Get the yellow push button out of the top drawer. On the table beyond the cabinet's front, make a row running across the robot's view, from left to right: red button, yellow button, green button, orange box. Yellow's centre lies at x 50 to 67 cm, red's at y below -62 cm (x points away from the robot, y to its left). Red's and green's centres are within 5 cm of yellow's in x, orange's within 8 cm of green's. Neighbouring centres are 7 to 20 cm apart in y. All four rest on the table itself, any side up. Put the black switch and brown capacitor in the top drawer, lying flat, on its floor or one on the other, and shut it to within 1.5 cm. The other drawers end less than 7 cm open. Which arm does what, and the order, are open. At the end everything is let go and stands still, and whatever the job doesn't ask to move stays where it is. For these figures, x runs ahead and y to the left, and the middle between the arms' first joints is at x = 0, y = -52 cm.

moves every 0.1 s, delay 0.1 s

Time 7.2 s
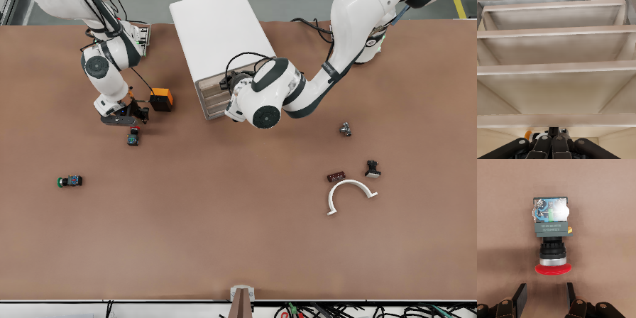C570 R392764385500600500400500506043e372599435 L490707404474556578405500469000e596620414

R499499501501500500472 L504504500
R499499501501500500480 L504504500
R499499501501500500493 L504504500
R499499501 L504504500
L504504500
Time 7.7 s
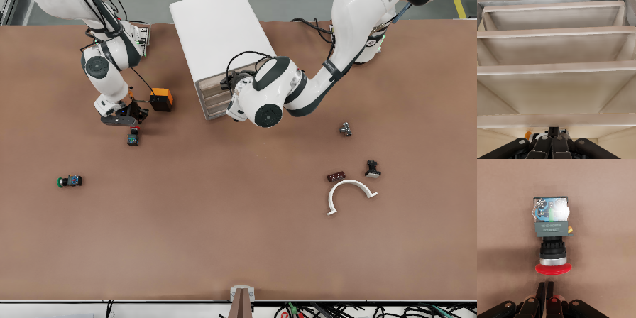C570 R392764385500600500400500506007e371599435 L490707404473557578405499468000e596619415

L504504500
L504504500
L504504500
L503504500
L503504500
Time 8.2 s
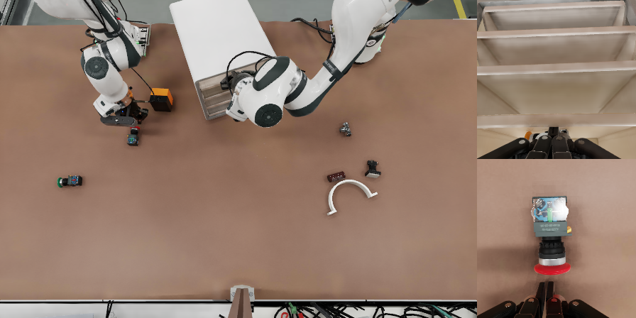C570 R392764385500600501400500506007e371599435 L490707404473557578405500468000e596619415

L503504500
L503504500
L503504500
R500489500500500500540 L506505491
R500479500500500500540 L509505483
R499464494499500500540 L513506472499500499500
